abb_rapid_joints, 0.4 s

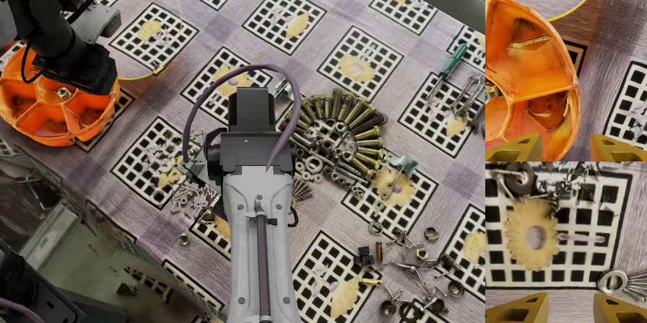R joints 38 115 92 -61 1 -57, 320 21 79, 9 6 -99, 99 9 9, 25. L joints 17 94 76 -62 0 0, 314 331 126, 16 5 -99, 31 -95 0, 28. Camera 154 -91 749, 29 23 -93, 61 -79 0
T_ROB_R: MoveAbsJ [38.4,115.2,91.9,-60.8,0.8,-57.0], vmax, fine, tool0;
T_ROB_R: g_MoveTo 24.7;
T_ROB_L: MoveAbsJ [17.3,93.7,75.5,-62.3,0.4,-0.1], vmax, fine, tool0;
T_ROB_L: g_MoveTo 27.7;

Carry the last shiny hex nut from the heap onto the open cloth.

T_ROB_R: MoveAbsJ [27.6,119.7,97.6,-63.3,0.5,-64.7], vmax, fine, tool0;
T_ROB_R: g_MoveTo 24.5;
T_ROB_L: MoveAbsJ [4.1,90.4,70.1,-61.5,0.7,-5.1], vmax, fine, tool0;
T_ROB_L: g_MoveTo 28.2;
